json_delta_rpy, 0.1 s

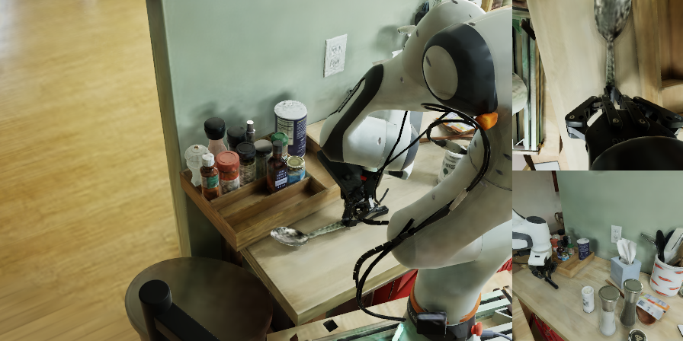R 305 48 24, -2 18 -98, 99 11 0, 22. Camera -539 495 984, 73 -19 -66, -26 -97 -1

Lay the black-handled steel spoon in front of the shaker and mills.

{"arm": {"position": {"x": 0.2, "y": 0.3, "z": 0.3}, "grip": 0.00}}
